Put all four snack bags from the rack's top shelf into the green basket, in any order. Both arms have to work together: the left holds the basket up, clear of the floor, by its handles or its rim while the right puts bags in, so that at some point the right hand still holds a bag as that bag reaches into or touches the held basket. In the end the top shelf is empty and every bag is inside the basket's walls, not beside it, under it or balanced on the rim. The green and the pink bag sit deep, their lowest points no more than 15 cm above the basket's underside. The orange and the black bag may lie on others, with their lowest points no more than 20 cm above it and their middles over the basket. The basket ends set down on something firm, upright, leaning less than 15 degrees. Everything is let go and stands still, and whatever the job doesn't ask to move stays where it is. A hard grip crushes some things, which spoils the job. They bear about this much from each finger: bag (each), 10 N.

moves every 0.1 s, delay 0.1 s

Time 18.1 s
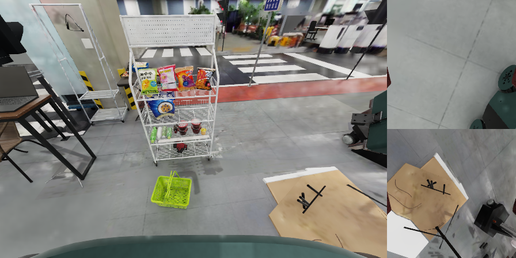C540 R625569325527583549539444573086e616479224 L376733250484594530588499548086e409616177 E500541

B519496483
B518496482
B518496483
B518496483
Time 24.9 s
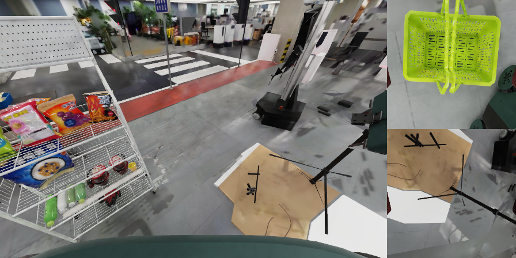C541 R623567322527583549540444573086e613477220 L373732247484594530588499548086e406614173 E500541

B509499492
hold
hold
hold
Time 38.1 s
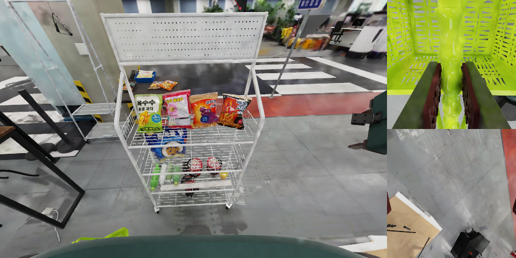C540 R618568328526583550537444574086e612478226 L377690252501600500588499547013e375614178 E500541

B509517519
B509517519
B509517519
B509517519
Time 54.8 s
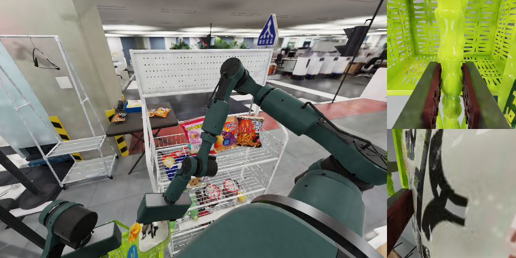C531 R460637301451585482579552531051e529524354 L423650287500600499594500535013e419625232 E461531

R481540492496500507500
R483543493497500506500
R485543493498500503500
R486543493
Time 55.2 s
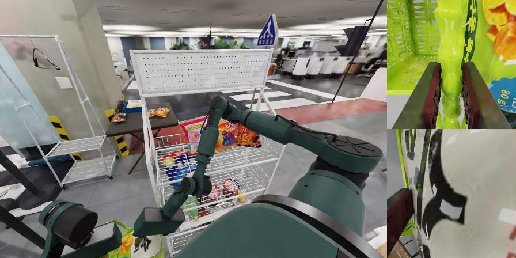C531 R453652299444580478575560529051e525549363 L423650287500600499594500535013e419625232 E461531

R487541493501500497500
R489540494503500494500
R491538495504500490500
R492535496505500488500
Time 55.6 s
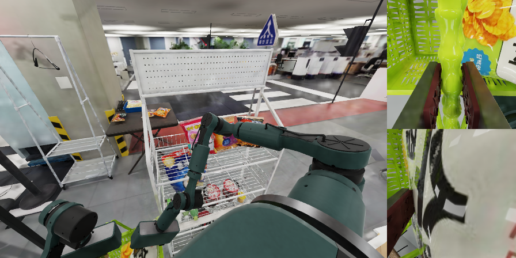C531 R448672297451585482580552529051e514560354 L423650287500600499594500535013e419625232 E461531

R493529496505500488500
R495525496504499489500
R496522497504499490500
R496519499504500491500
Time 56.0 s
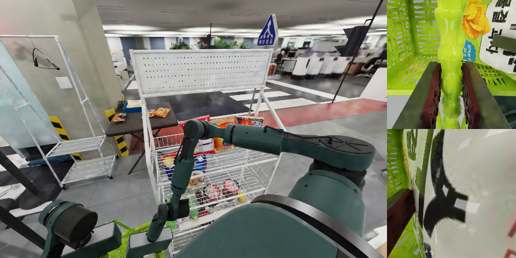C531 R446684296467594487588535532051e500555332 L423650287500600499594500535013e419625232 E461531

R496516498503500492500
R498515498503499493500
R498511498503499495507
R498509499503499496500
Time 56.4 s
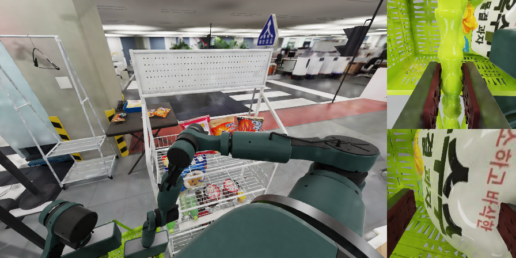C531 R446690296476597491591525533049e493553311 L423650287500600499594500535013e419625232 E461531

R499505499501499497500
R500500500500500500507
R500500500500500500500
hold
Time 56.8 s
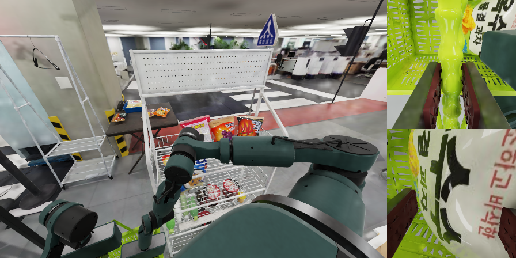C531 R445691296479597492591522534047e492555303 L423650287500600499594500535013e419625232 E461531

R500500501500500500507
hold
hold
R500500500500500500507
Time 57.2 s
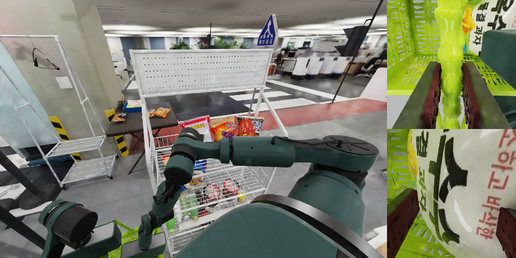C531 R445691295479597492591522534045e492555303 L423650287500600499594500535013e419625232 E461531

hold
hold
R500500500500500500507
R500500500500500500526
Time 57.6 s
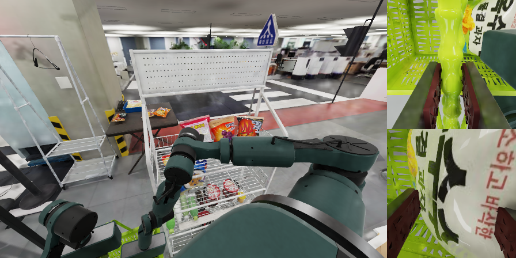C531 R445691295479597492591522534042e492555303 L423650287500600499594500535013e419625232 E461531

R500500500500500500527
R500500500500500500514
hold
hold
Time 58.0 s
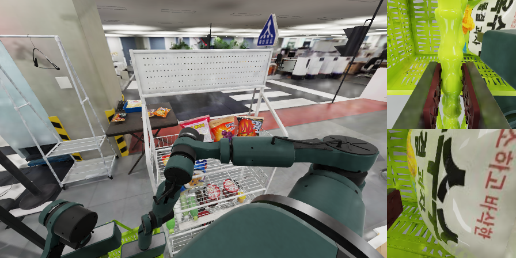C531 R445691295479597492591522534069e493554307 L423650287500600499594500535013e419625232 E461531

hold
R500495500499500502500
R500490500498500505500
R502479502496501510500
R501483502497501508500
R499476504496503510500
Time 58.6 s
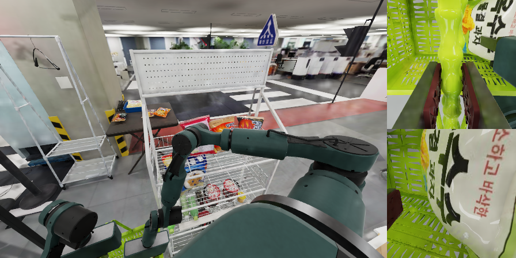C531 R445686296470595489588532534069e498554326 L423650287500600499594500535013e419625232 E461531

R505462502494500516500
R509453508492501519500
R521452512494501513500
R534453515497501507500
